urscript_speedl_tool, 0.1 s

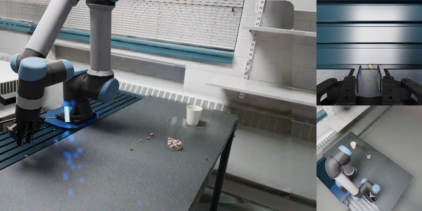R -431 461 772, -25 96 13, 45 0 89, 24. Camera 532, 3 35 94, 100 -9 0

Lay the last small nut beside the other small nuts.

speedl(in_tool([0.000, 0.001, -0.007, 0.00, 0.00, 0.00]), a=5)
rq_move(182)
